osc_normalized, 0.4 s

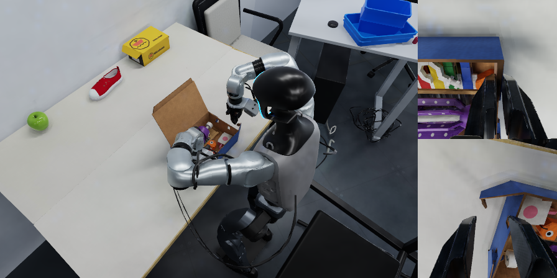R 227 -120 94, -12 -4 -99, -20 98 -2, 31. L 225 128 63, -1 0 -100, -1 100 0, 5. Camera -145 516 958, 37 -46 -81, -78 -63 0

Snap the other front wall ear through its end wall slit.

[-0.015, 0.036, -0.004, -0.005, -0.078, -0.422, -0.13, 0.000, 0.000, 0.000, 0.000, 0.000, 0.000, 0.97]
